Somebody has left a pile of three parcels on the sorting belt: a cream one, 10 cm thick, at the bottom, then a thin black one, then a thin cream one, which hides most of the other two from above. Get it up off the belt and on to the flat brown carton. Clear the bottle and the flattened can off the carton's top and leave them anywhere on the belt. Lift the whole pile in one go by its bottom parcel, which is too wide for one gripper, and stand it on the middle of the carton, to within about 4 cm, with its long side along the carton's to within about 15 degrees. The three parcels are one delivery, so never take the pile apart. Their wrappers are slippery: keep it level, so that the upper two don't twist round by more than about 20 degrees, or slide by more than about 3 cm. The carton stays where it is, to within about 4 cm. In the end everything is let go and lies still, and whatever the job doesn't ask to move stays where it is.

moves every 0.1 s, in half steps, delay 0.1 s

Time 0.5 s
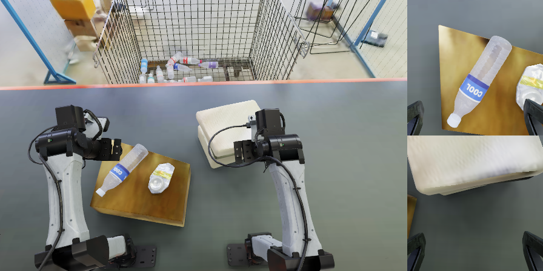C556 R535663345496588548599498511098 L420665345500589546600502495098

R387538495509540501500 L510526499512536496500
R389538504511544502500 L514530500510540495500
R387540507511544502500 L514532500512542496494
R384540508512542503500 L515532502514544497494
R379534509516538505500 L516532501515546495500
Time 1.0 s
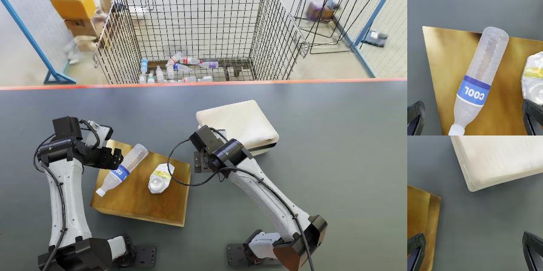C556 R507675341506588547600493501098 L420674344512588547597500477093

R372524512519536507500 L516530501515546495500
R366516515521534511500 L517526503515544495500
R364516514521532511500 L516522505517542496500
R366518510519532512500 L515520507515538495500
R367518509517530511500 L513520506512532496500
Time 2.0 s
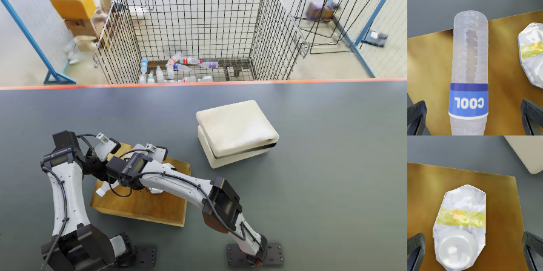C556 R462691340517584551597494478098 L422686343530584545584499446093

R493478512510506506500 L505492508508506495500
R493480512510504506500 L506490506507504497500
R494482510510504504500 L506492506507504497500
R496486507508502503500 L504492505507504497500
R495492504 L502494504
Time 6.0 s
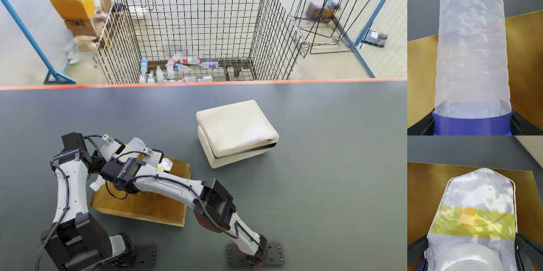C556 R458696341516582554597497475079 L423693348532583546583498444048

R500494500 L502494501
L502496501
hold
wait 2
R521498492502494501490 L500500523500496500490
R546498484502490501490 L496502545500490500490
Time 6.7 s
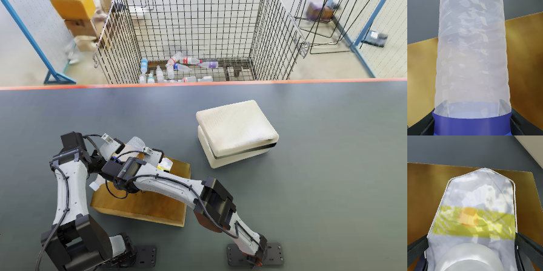C556 R458697341516583554597497476079 L422692348532582547583500444048

R593494464501482498490 L489508590498478499490
R624486453500474500490 L482520619492468497490
R645486447500470500490 L478528637489458498490
R651492444499466497490 L473530641488452497490
R652502442499464494490 L471530645489448498490
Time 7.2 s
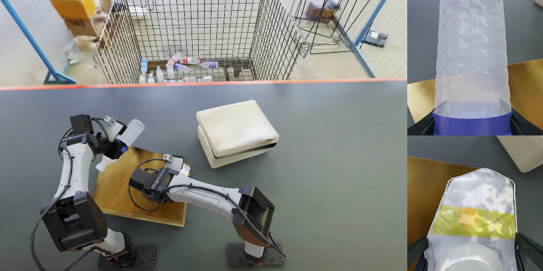C556 R482694332506582557599500490079 L421692374525580554590501456048

R649508440499462494490 L467530647489446498490
R633528447499462494490 L467530647491446499490
R618548451499462494490 L466532649492446502490
R579584465496472491490 L467554642492450502490
R545610474495480492490 L469578632492454502490
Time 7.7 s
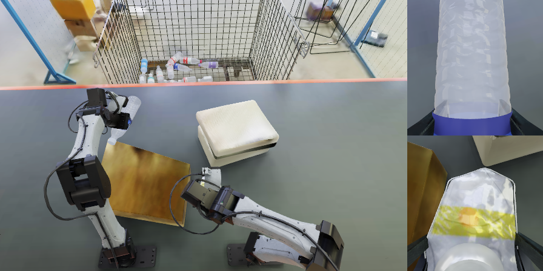C556 R510698323493581558600501509079 L417693407511580558598500482048

R520626484495488492490 L475620600490464501490
R517634485494492491490 L478648576489476503490
R512612489495496492490 L485648547491484504490
R515596488494498491490 L488638530492490505490
R514576490494498494490 L493610512492492505490
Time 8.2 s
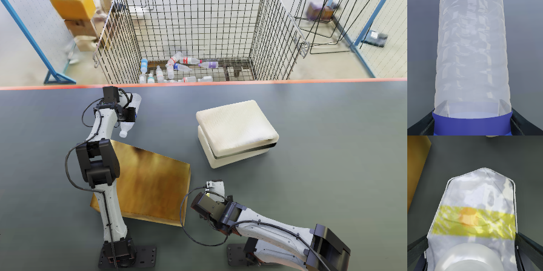C556 R511719322492582557599499514079 L414713425504580560600499494048

R514564490496498495490 L497606493487494501490
R514558490 L499608483485494502490
R514558490 L500606481485494502490
R514546490496500495520 L498592480485494502540
R515534488496500495520 L498580480485494502540
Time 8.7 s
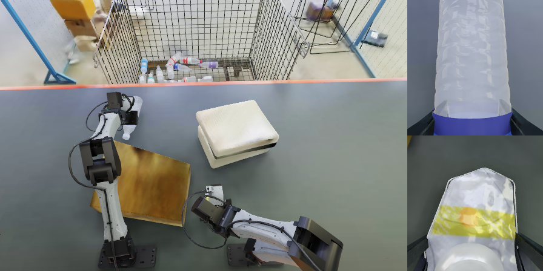C556 R511728322493582556599499514081 L414722426504580560600499494057

R514522490497500498516 L499566483486494503540
R511516490 L499562483486494503513
R511490490 L499544478486494503506
R513464491 L498526477486496503500
R529426514 L499490471488496504500
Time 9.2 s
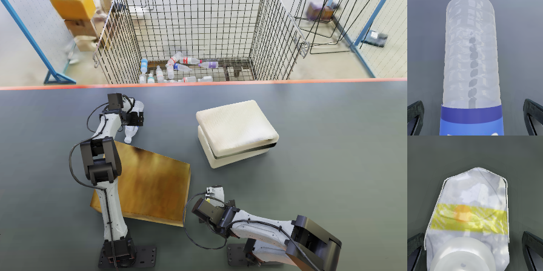C556 R515728320497584554599494515097 L414723425504581558600498495098

R542400538504500509500 L500448474492496505500
R575424557500500523485 L515406472501494506500
R595456562494498536485 L530372474510494506500
R603488558488488537484 L546390468497494493486
R585500556490474539490 L554438456476494478486
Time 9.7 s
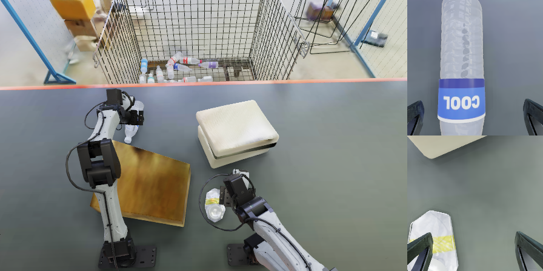C556 R539714332497584554599510491078 L420708417506585553600497494091

R573496565495466542486 L566486454464492468477
R572486574501468543490 L580512456462492459484
R578480582509472541486 L602538451457492456478
R586478585510478540490 L614548446453494454484
R592478584510484540486 L616544443453494454477
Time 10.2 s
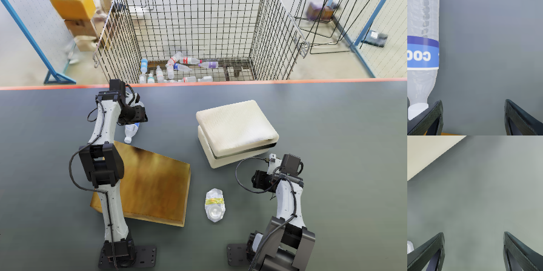C556 R563716346474586544593534488055 L436703404526592529596473502054

R599480586510490537490 L616538443454492452484
R606480588511494535486 L615536440454492452478
R610482588509496534490 L618536437450492452485
R611486591508500536483 L611544435445494452479
R611490594507504538488 L604554436441494451485
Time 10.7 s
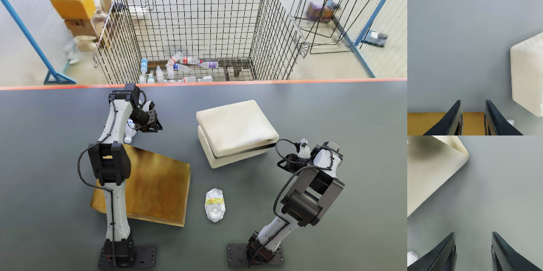C556 R589714362455579541582555484030 L458702392552585507584447513015

R576498616504512550483 L592562444447494457486
R541506637499516561488 L583562451451494465494
R473514644494522570489 L581560454460496473500
R423518645491526575494 L580562458468496480500
R394508627487526577490 L578566459469496485500
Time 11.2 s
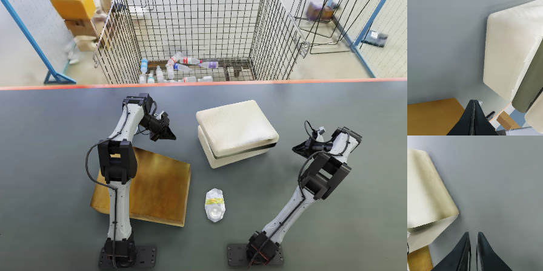C556 R599719386436563543558577473006 L475708385570571492570434527000

R398500610486526574494 L576560458471496486500
R414500595487522563500 L573556463472496487500
R423500589486518553500 L568556463472496487500
R430502577487516546500 L559556466472496487500
R431504568487512544500 L552558466470496491500
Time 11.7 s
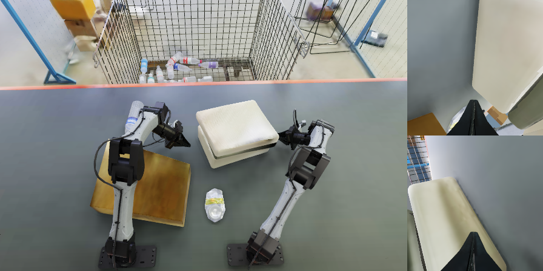C556 R584722407425545549531588464000 L489715381576564486564430532000

R444504536484508537500 L531552473474496496500
R462512512483504532500 L514550474477498500500
R477514500488502523500 L503548476480498502500
R484514499494502517500 L501548479483498501500
R484508499496500514500 L499548478483498501500
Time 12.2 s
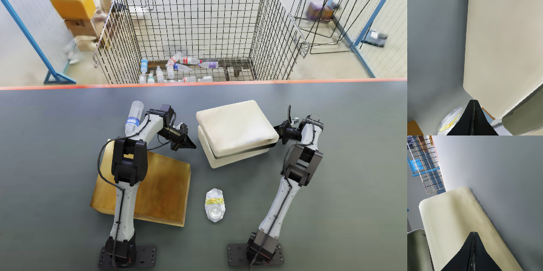C556 R579721412423540549520589459000 L493716380578561485561430536000

R483508497496500514500 L498546480485500502500
R486506496498498511500 L498538485486500503500
R490508496497498508500 L499522490492500502500
R496504500 L500510493
R497504501 L502502497
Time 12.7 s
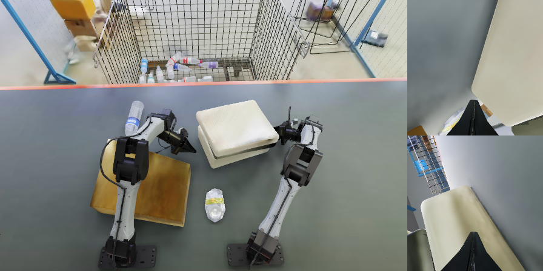C556 R578723411420536549514589457000 L493721378578560481562433541000

hold
R501494503
R501494503
R500494504
R501496503
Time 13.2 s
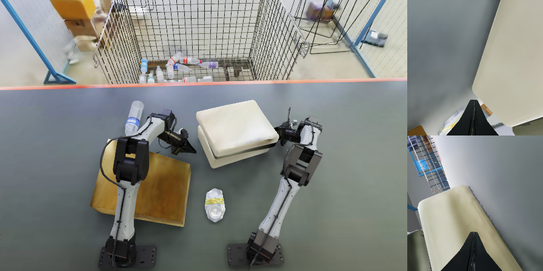C556 R578723411420536549514589457000 L493721378578560481562433541000

hold
hold
hold
hold
R488502497 L513498506
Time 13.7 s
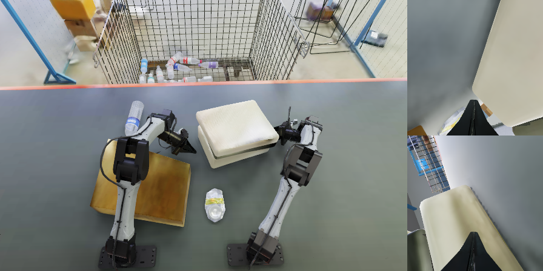C556 R578722411420536549514590458000 L493721378578560481562433541000

R475502494 L527498510
R465500488 L534498514
R464478487 L537492521
R466476486494502501500 L532488525506498499500
R471476486494504501500 L528488527506498499500
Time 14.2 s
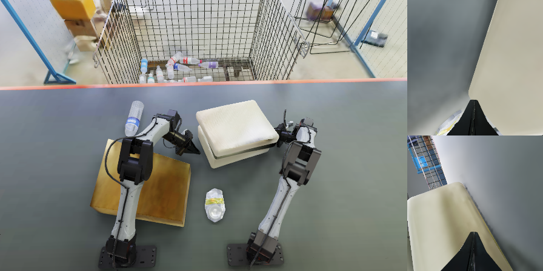C556 R572726410420535548515590460000 L499723378577560479563434542000

R456474484494498506500 L538476519507502493500
R437470484493494512500 L549464512509504486500
R409462483493486522500 L562442503512508477500
R376454479492476531500 L569426499515512469500
R352444473495470535500 L578406497517514461500
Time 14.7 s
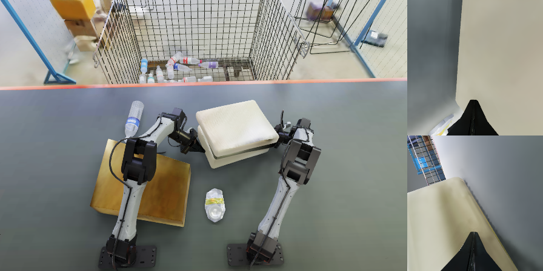C556 R570725410420535549515590459000 L503722379578559478562434542000

R329434468495464537500 L589388494520518456500
R324436458492464531500 L581388499521516459500
R319438450493464526500 L574390502522514462500
R310438435492462521500 L568390505523510463500
R297436424488460519500 L564390507522510464500
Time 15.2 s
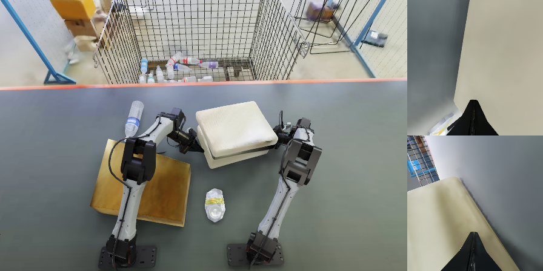C556 R570725406424544548522587455000 L502722379578560479562435544000

R284430411487456520500 L559390504522508462500
R500500500500500500500 L500500500500500500500
R500500500500500500500 L500500500500500500500
R493504515499498509500 L513494499
R495502508497498505500 L513494499
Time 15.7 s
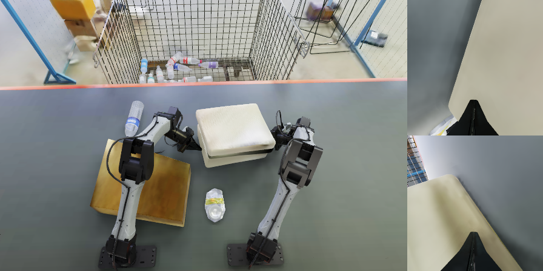C556 R569725404426550546527584452000 L500722382578560482561435546000

R494500506 L513494499
R494498501 L513494499
R496498500 L513494499
R496498500 L513494499
R497486489503502507500 L501486506511506505500
R500474481505504510500 L490478515521508511500
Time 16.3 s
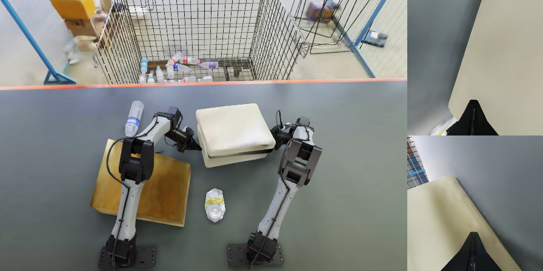C556 R569725404426550545526583451000 L500722382578560482561435545000

R487478480504502512500 L501480513519508507500
R474478481501498510500 L512484510515506502500
R413464476497484519500 L550454499513510482500
R353454464496472533500 L590422485516516467500
R305436446495460542500 L614388470515522453500
